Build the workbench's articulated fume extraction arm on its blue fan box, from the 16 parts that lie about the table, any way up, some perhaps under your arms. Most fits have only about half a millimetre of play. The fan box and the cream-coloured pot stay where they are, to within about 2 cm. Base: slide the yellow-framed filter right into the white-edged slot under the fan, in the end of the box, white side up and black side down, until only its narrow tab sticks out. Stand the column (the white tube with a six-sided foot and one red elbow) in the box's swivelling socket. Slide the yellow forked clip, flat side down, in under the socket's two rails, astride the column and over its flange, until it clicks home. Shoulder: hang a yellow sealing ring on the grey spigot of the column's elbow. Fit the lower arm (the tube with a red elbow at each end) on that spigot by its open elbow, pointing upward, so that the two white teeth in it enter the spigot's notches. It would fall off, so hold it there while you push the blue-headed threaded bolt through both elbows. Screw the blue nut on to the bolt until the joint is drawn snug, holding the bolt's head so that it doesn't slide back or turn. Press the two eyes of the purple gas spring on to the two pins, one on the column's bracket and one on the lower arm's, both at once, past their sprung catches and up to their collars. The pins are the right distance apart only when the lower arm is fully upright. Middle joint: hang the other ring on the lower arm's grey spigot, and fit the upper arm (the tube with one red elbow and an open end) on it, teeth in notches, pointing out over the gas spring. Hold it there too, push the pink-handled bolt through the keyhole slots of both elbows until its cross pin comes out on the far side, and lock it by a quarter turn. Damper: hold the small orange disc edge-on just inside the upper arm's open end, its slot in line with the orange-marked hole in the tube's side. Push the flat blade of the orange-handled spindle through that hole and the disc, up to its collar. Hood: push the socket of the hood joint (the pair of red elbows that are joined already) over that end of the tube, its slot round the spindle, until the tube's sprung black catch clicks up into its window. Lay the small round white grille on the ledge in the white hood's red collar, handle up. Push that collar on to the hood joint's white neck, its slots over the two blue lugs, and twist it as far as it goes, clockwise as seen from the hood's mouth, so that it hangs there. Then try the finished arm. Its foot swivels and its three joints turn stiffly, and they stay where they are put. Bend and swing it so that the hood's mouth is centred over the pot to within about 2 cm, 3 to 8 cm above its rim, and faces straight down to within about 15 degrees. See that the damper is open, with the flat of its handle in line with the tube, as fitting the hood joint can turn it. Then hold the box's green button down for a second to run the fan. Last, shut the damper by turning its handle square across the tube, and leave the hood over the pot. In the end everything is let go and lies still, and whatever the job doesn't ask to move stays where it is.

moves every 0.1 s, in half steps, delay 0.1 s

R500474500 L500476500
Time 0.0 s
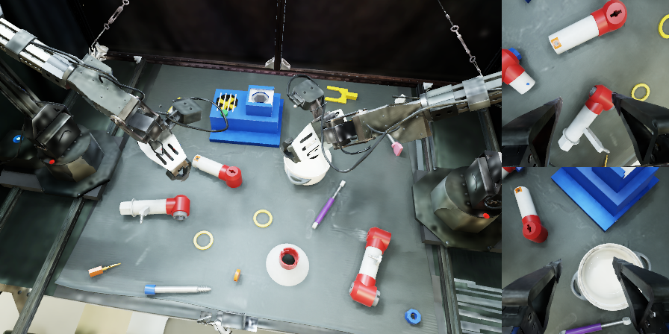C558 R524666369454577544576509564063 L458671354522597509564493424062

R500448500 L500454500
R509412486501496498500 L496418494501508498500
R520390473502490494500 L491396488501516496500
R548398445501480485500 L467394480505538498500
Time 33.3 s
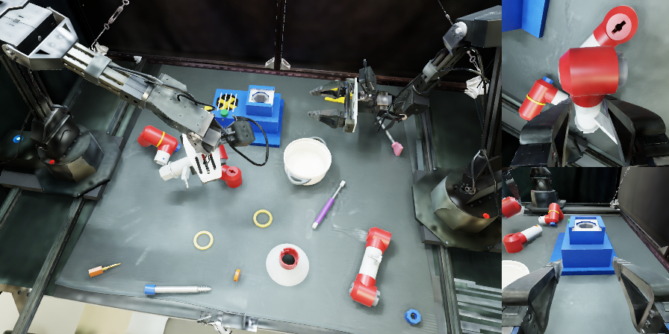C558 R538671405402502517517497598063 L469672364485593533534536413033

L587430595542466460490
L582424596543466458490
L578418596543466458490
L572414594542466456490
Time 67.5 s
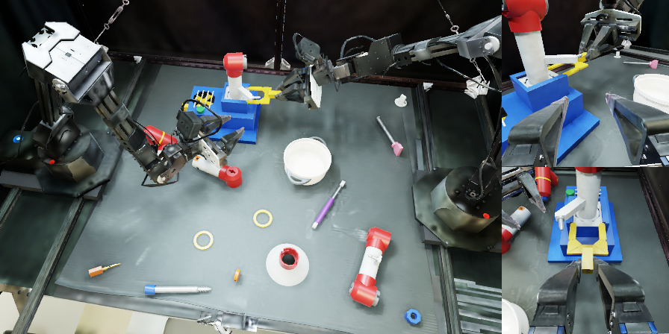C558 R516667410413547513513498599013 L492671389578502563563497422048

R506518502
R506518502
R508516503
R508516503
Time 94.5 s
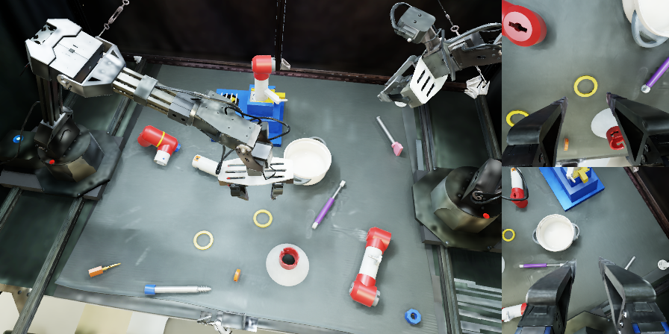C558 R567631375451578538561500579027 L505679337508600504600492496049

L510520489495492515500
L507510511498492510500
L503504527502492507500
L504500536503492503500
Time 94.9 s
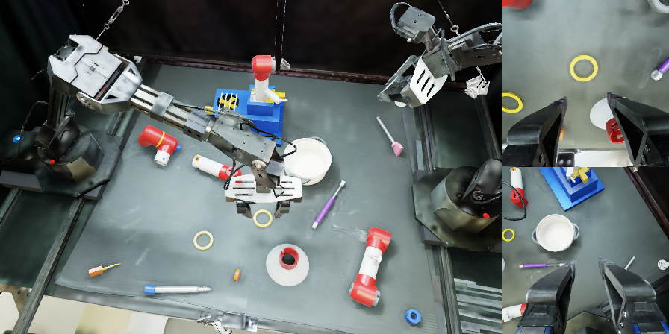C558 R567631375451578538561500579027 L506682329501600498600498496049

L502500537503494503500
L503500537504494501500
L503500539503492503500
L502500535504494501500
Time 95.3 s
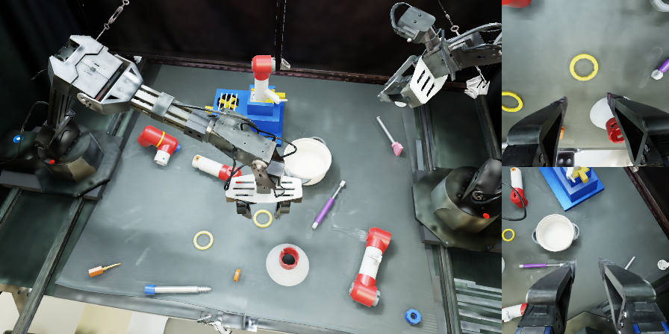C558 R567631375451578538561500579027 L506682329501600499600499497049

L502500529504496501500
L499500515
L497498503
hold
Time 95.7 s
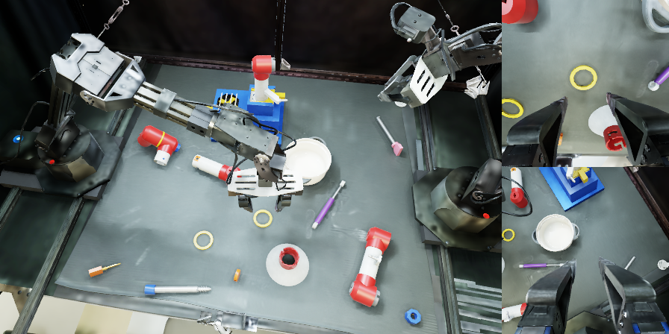C558 R567631375451578538561500579027 L507683333500600500600500499049

hold
hold
hold
L500516500498500499514
L500534500498500499514
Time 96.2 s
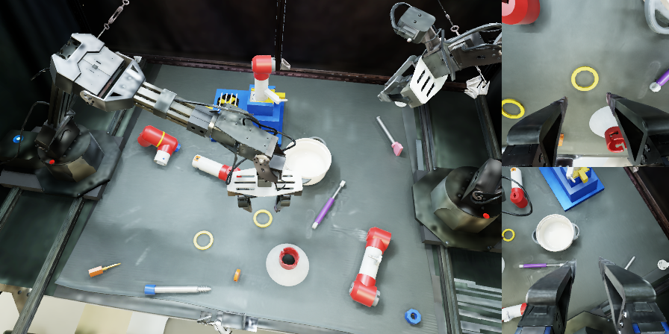C558 R567631375451578538561500580027 L506684334500600500600500499055

L500530500498500499508
L501536503
L499542502
L499538502
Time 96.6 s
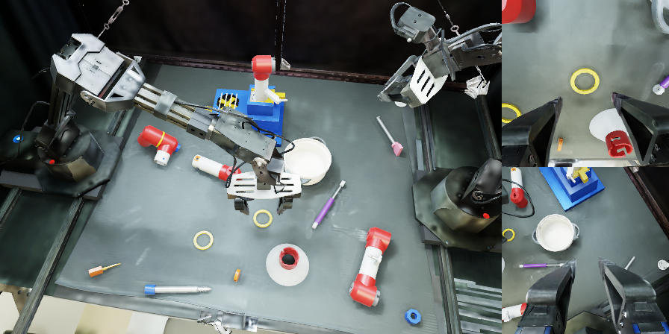C558 R567631375451578538561500580027 L506687333501600499600499499062

L499536502
L499534502
L497534503
L499530504
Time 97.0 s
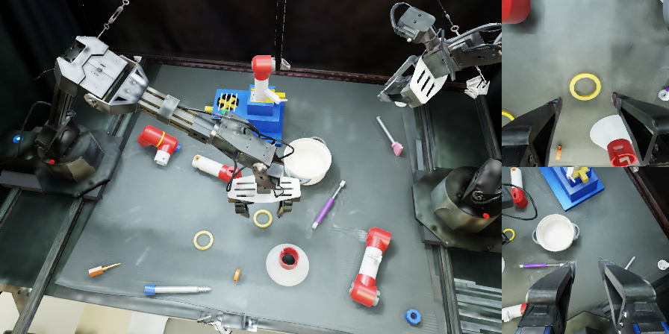C558 R567631375451578538561500580027 L506690333501600499600499499062

L499528504
L499528504
L497526501
L497526501
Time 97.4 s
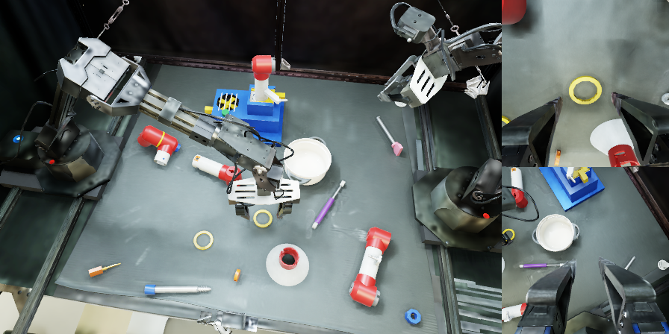C558 R567631375451578538561500580027 L507693333501600499600499499062

L497526501
L497522501
L497518501
L499516502
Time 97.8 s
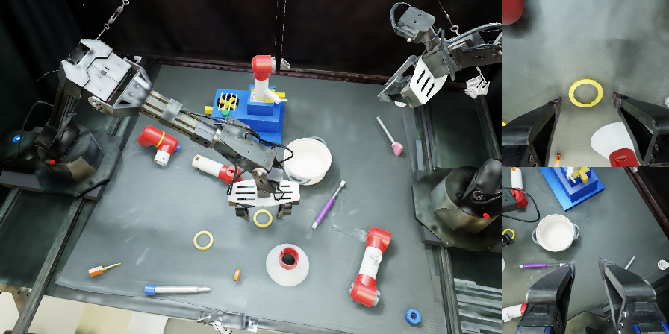C558 R567631375451578538561500580027 L507694333501600499600499499062

L499516504
L497516501
L499510502
L499506502
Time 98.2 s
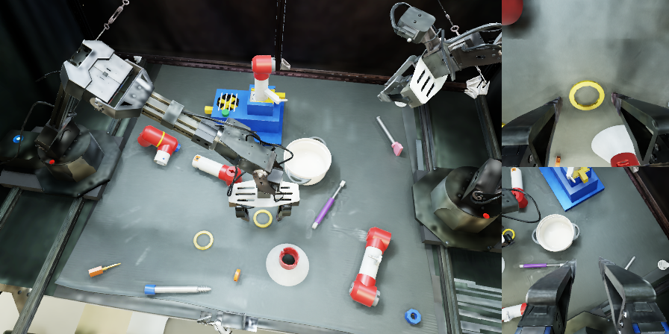C558 R567631375451578538561500580027 L506695334501600499600499499062

L500504500
L499504502
L499504502
L500504500
L499504502
L499504502
L499504502
L499504502
L497504501
L499504502502498501495
L498504499502500501495
L500504500502500501494
L502504501500500500494
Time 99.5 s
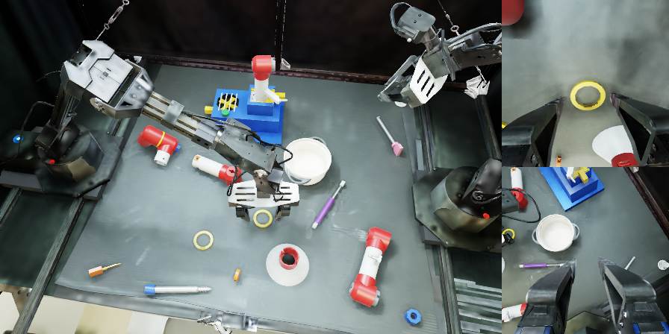C558 R567631375451578538561500580027 L506695334500600499600500499058

L503504499501500498494
L502506501501500498494
L504504501501500498494
L504504501500498500494
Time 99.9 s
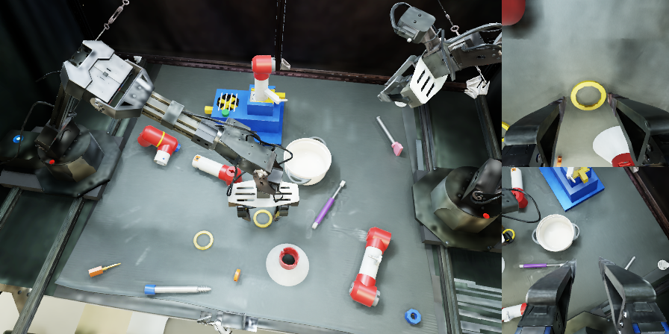C558 R567631375451578538561500580027 L506695334500600500600500499051

L502504501500498500494
L503504503501500498494
L504504501501500498494
L504504501501498498494
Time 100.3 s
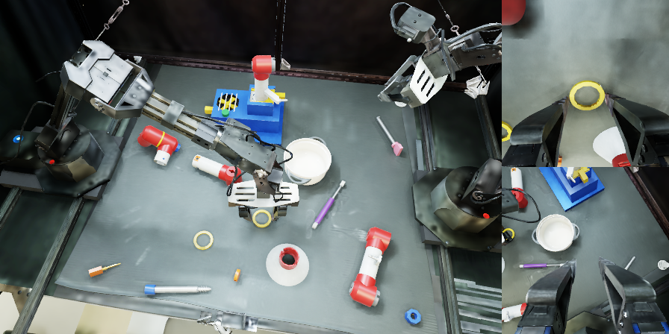C558 R567631375451578538561500580027 L506695334500600500600500499045

L504504501500498500494
L504504501501500498495
L502504501501500498495
L502504501500500500507
L504504501
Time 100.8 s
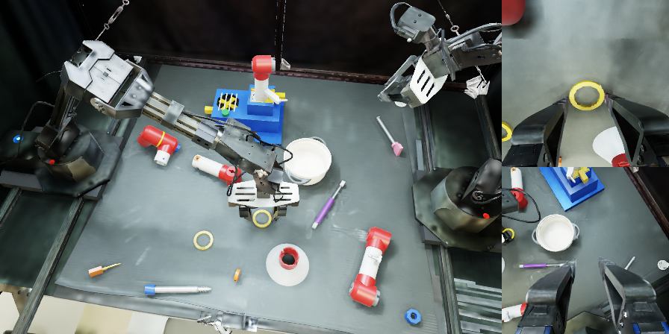C558 R567631375451578538561500580027 L506695334500600500600500499044

L502504501
L502504501
L502504501
L502504501
L502504501
L503504503
L504504501
L502504501
L504504501
L502504501
L502504501
R500500500500500500535 L502490501
R500500500500500500535 L502476501
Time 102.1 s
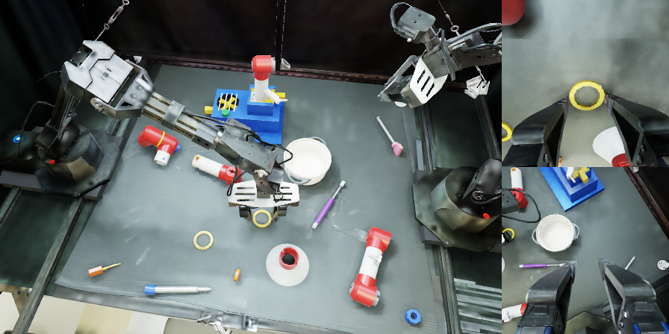C558 R567631375451578538561500580040 L506695334499600500600501499044

R501500498499500502522 L506446502501500496500
L508418501500504494500
L520398509504522476500
L531388515508540460500
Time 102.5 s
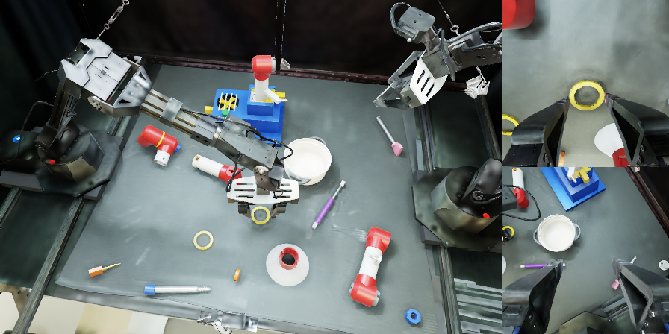C558 R567631374450578538560500580061 L505690335499600501600501496044

L532390518513552454500
L524394515515554452500
L519394513517556453500
L516394510519556454500
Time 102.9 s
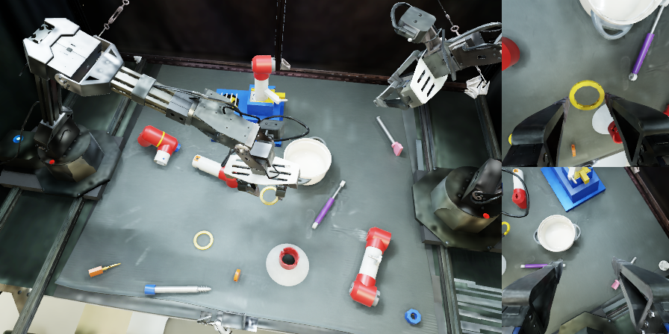C558 R567631375450578538560500580061 L510675339524597505592479466044

L512392509523556455500
L506392506525554456500
L501392503526554456500
L496392499527556455500
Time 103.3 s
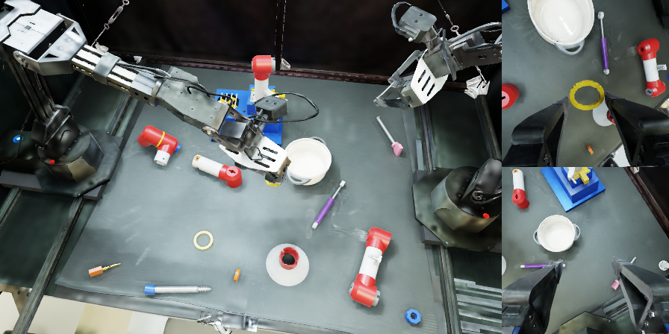C558 R567631375450578538561500580061 L512657343552585506564466431044

L491394497529554455500
L487396495531554456500
R473502505499502508500 L482398491535552457500
R447504511498504518500 L476402489535550457500
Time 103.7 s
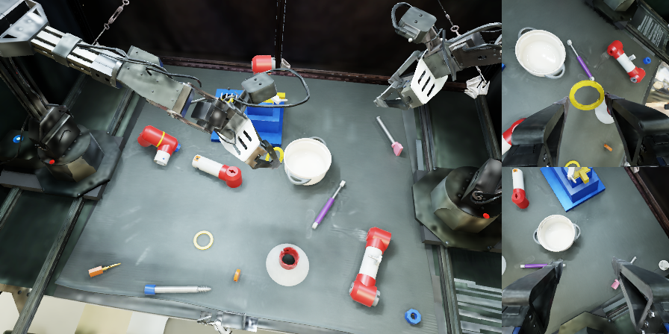C558 R566631375449577539561501579061 L511642344572569500529470409044

R409508510494506534500 L471408485534548459500
R385508507491508543500 L468412482534548459500
R368508495485508552500 L468426482529540466500
R362506488484508556500 L470436483525534471500
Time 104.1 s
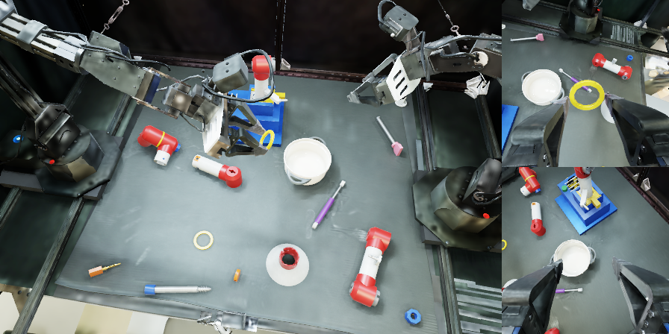C558 R551632377436566539564517575061 L507629343584554493501486401044

R370502478481506559500 L474450484522526476500
R377502470478506560500 L478460484516522478500
R394500459474504559500 L486472486509514486500
R403496452474502559500 L491484488505508493500
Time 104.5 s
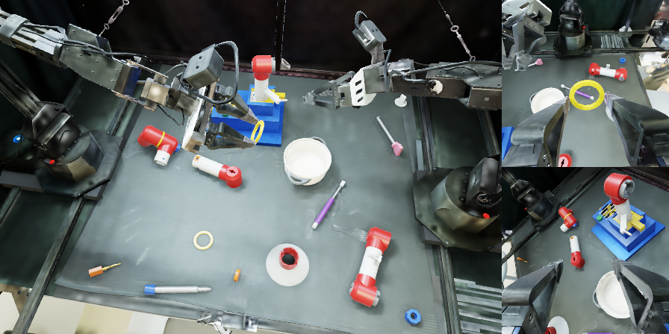C558 R529633374418544536556549567061 L503622342589544487485499401044

R417492442470500559500 L495490490
R429492438470496559500 L495492490
R445490433468494559500 L497490490
R458488429469492557500 L496492492
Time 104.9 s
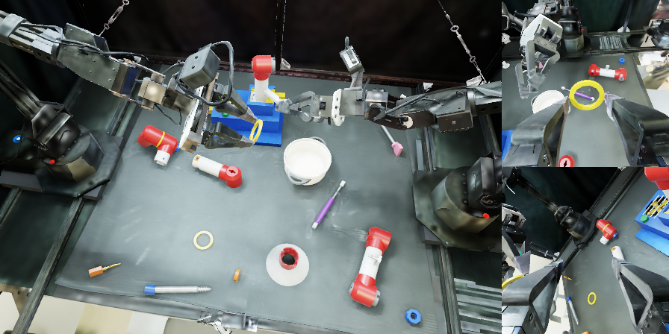C558 R514633366407519531534578553061 L503622341589543486484501401044

R475486427469490555500 L496494492
R487484429470488553500 L498496495
R502484430471486549500
R511484429470484549500
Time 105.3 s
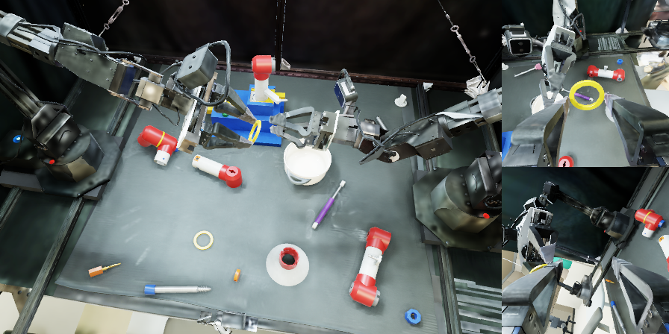C558 R510631353404490525499594533061 L502621340589543485483501402044

R524482428470480549500
R535480426469478550500
R532478435475478544500
R524476445480480537500
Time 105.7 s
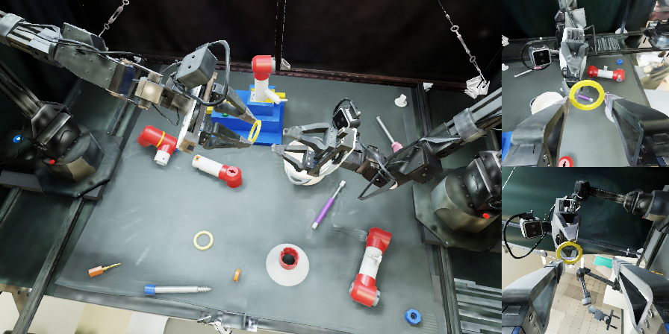C558 R513629343407468520471595515061 L502621340589543485483501402044

R501476468490488522500
R479476486497494509500
R479480494
R489488496
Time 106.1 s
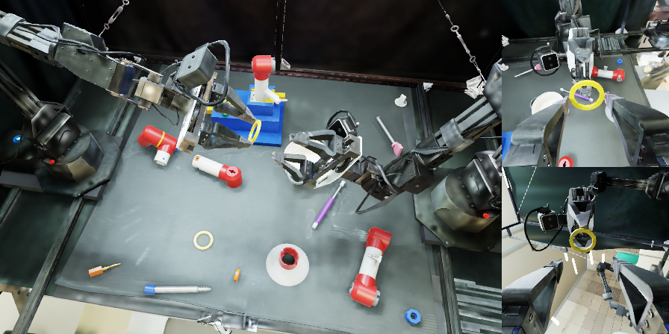C558 R512626339410459516459591506061 L502621340589543485483501402044

R497490497
R499492496
R499490497
R499492496
R501492498
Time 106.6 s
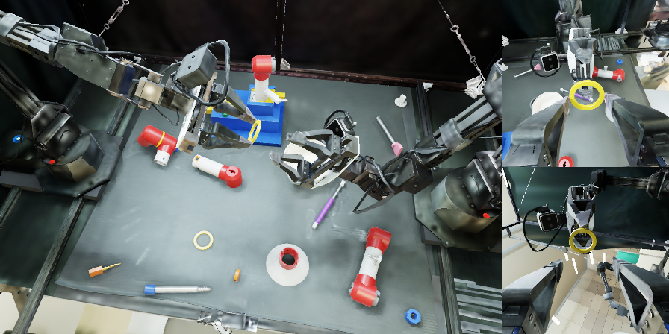C558 R512625338410459516459591506061 L502621340589543485483501402044

R501492498
R500492500
R500496500
hold
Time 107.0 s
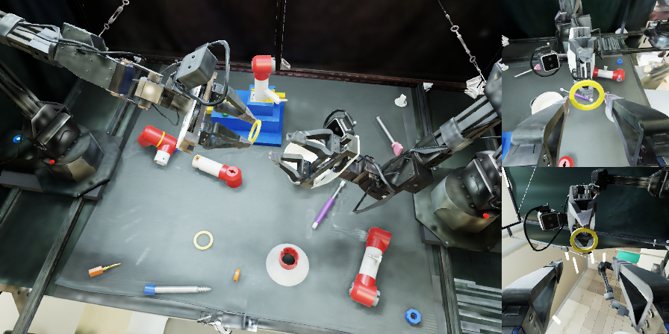C558 R512625338411458516459591506061 L502621340589543485483501402044

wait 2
R485486505
R469470510
R462472510
R468480505
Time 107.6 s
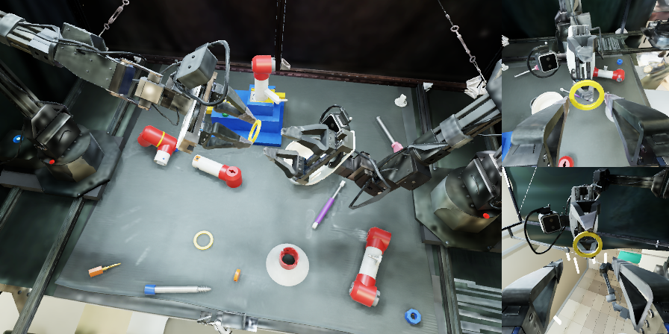C558 R508621340411458516458591506061 L502621340589543485483501402044

R476488502
R485492501
R487494502
R485496501
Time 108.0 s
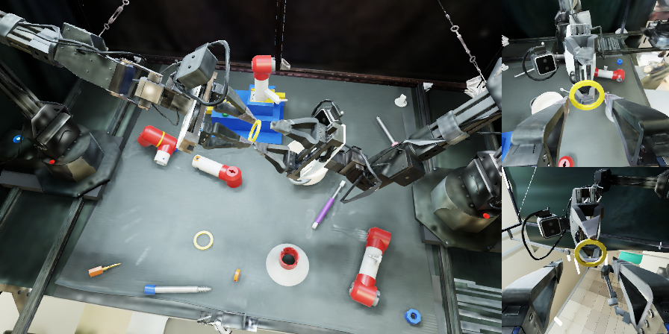C558 R505619340411458516458591505061 L502621340589543485483501402044

R485496501
R487498502
R487502502
R487500502
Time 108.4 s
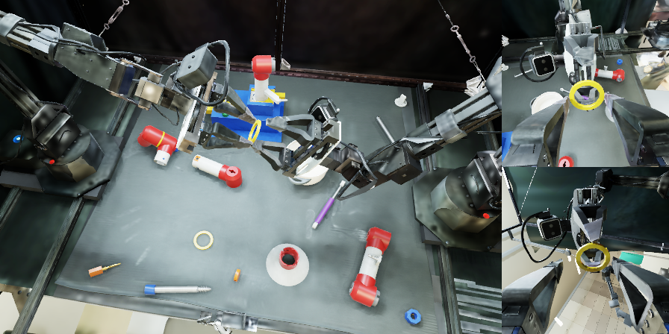C558 R503617341411457516457590505061 L502621340589543485483501402044

R489504500
R494506500
R496506499
R496506499
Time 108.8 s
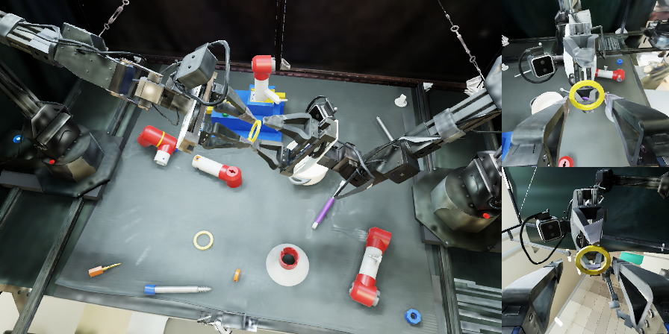C558 R502617341411457516458590505061 L502621340589543485483501402044

R496506499
R496504499
hold
hold
hold
